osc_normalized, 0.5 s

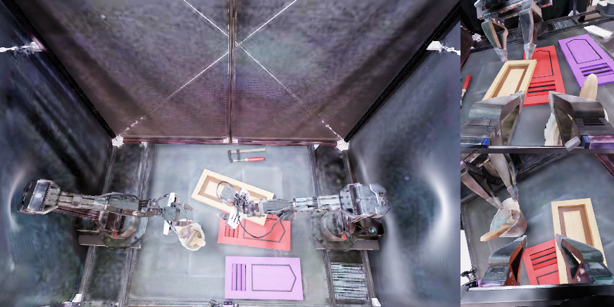R 35 29 204, 16 69 -71, 91 -38 -15, 51. L 3 136 202, -1 -88 -47, -98 11 -18, 31. Camera -217 4 1241, 43 0 -90, 1 -100 1

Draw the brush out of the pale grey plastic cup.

[-0.215, 0.069, 0.136, -0.104, -0.008, -0.124, -0.56, -0.044, 0.128, -0.035, 0.313, -0.231, -0.384, 0.04]
